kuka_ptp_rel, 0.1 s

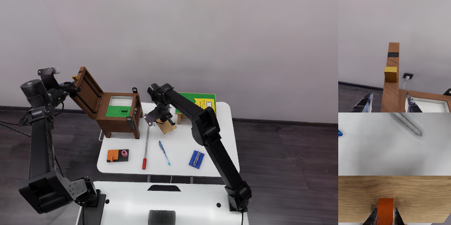R joints 40 143 129 -69 1 -87, 399 21 104, 9 8 -99, 79 60 12, 14. L joints 26 65 63 -19 28 -2, 374 387 393, 94 -7 -34, 0 -98 20, 34. Camera -185 -49 1007, 57 4 -82, 3 -100 -2

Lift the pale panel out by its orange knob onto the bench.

R: PTP_REL {A1 0.86, A2 0.69, A3 -1.74, A4 0.96, A5 3.70, A6 -0.99}
R: GRIP(0.0)
L: GRIP(34.2)
